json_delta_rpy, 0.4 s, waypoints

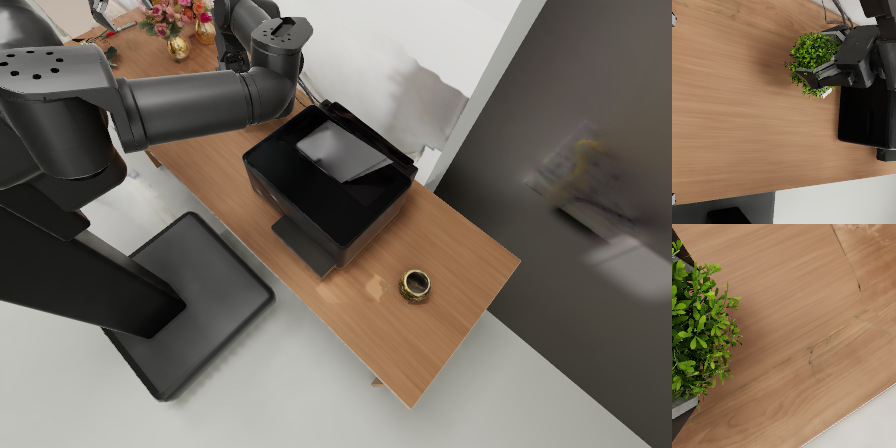R 408 65 126, 17 27 -95, 87 -50 1, 82. L 286 289 258, 5 -59 -81, -100 -9 0, 107. Camera 12 -648 863, 33 27 -90, 69 -72 4

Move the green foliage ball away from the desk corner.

{"right": {"position": {"x": -4.2, "y": 4.9, "z": -52.6}, "rotation": {"roll": 0.0, "pitch": 0.2, "yaw": -0.7}, "grip": 0.68}, "left": {"position": {"x": -0.4, "y": 0.4, "z": 0.0}, "rotation": {"roll": 0.1, "pitch": 0.0, "yaw": 0.1}}}
